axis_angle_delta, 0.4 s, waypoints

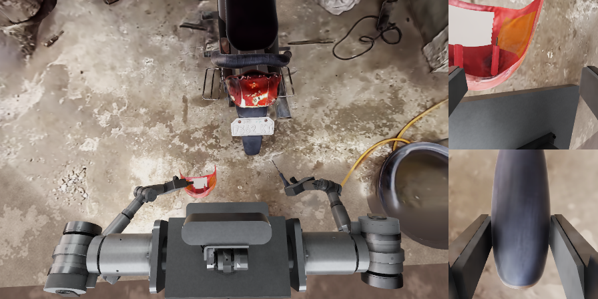R 315 -357 119, 13 31 -94, 45 -87 -22, 31. L 318 215 217, 26 -61 -75, 12 -75 65, 64. Camera 35 -2 1682, 31 1 -95, -1 -100 -1

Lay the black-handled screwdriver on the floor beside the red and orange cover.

right position: -2.7 10.9 9.6; rotation: 0.86 0.26 -0.44 21.1; gripper: 0.0
left position: -1.1 -8.3 8.2; rotation: -0.92 -0.04 -0.39 4.4; gripper: 6.2
